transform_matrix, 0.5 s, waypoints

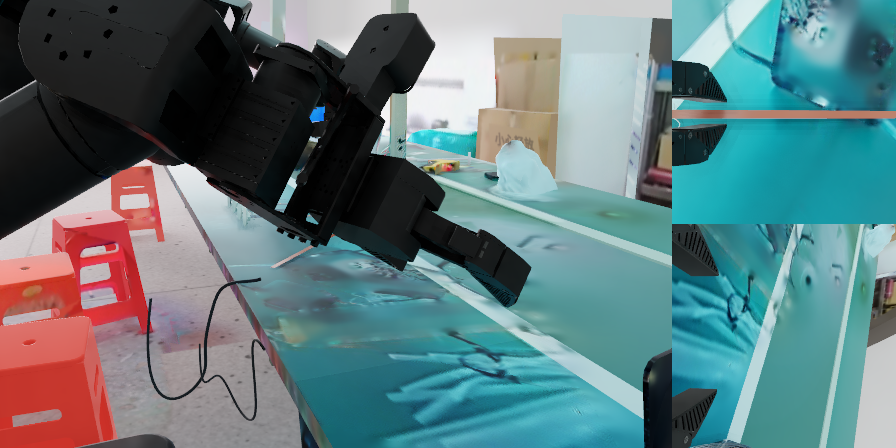R 366 -451 154, 74 30 -60, 37 -93 -1, 108. L 507 203 30, -1 -23 -97, -57 81 -18, 24. Camera 85 -878 340, 34 91 -26, 94 -35 0
right matrix: 0.564 0.372 0.737 0.366 0.218 -0.928 0.302 -0.451 0.796 -0.009 -0.605 0.154; gripper: 0.108
left matrix: -0.825 -0.565 -0.014 0.507 -0.548 0.806 -0.225 0.203 0.138 -0.178 -0.974 0.030; gripper: 0.024

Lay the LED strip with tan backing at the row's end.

left matrix: -0.824 -0.566 -0.014 0.506 -0.549 0.805 -0.225 0.202 0.138 -0.178 -0.974 0.020
